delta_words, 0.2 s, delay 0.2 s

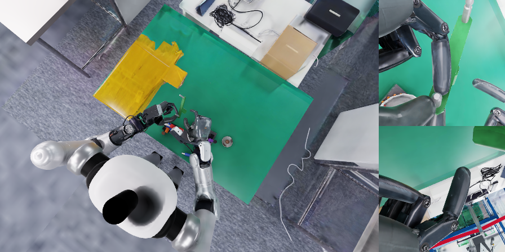R 4 844 164, -39 56 73, 49 -54 68, 40, tips 81 127 65, 56 136 145, 33 96 74, 11 104 76, -12 113 68. L -53 815 159, 95 14 -30, -32 16 -93, 5, tips 41 -128 74, 6 -121 140, -10 -96 73, -31 -98 75, -50 -97 68. Camera 1117, 1 99 13, 100 -1 0

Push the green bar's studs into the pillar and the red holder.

R left 2 away 1 open 5t499500500i500499500 L right 2 up 2 near 5 cw 1 close 5t500500501i500500500m500500500
